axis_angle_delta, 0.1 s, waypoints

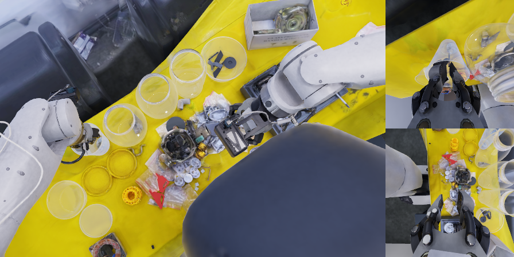R 248 -92 233, 0 64 -77, 100 0 0, 33. L 454 200 104, 0 -1 -100, -34 -94 1, 1. Camera 198 37 979, 15 -10 -98, -55 -84 0

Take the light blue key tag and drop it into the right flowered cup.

right position: 0.0 0.0 0.0; rotation: -0.28 0.72 -0.64 0.3; gripper: 3.3
left position: -0.1 0.1 -1.3; rotation: 0.23 0.89 0.39 0.2; gripper: 0.0
